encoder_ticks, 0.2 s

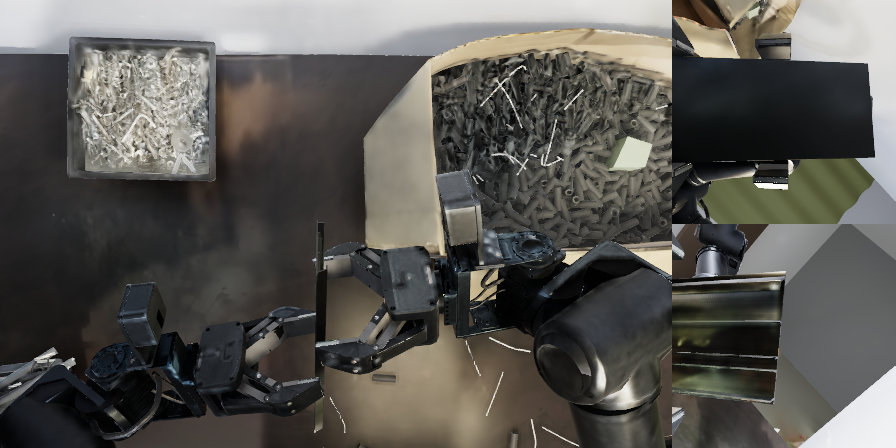R joints 3 -19 11 -127 -37 72 58, 268 12 279, -13 98 -13, 71 0 -71, 99. L joints 25 35 -24 -116 55 16 -49, 220 1 229, 18 -97 18, -71 0 70, 76. Camera 313 22 863, 6 -6 -100, -1 -100 6
2083,1836,2170,605,1625,2863,2706,99,2327,2445,1780,727,2675,2225,1488,76

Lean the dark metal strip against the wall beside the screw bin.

2082,1836,2170,607,1625,2861,2705,57,2327,2445,1780,728,2675,2225,1486,36
